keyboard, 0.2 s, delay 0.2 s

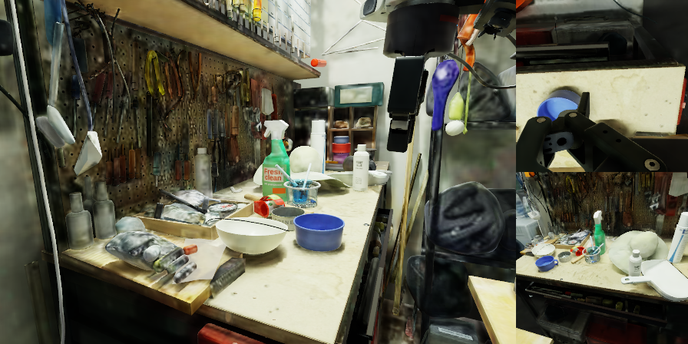R 188 37 376, -6 99 8, -52 4 -85, 88. Camera 253, 0 17 99, 100 2 0

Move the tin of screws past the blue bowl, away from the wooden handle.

> a14 f9 w24 k1 e3 x43
